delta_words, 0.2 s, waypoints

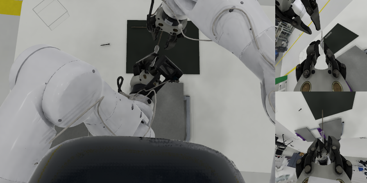R 67 815 295, -17 97 -17, 94 11 -33, 30. L 43 849 248, 24 40 88, 71 55 -45, 11. Camera 1062, 0 98 18, 100 0 0

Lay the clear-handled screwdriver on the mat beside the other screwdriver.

R right 0 open 1 L right 1 tipaway 0 close 5
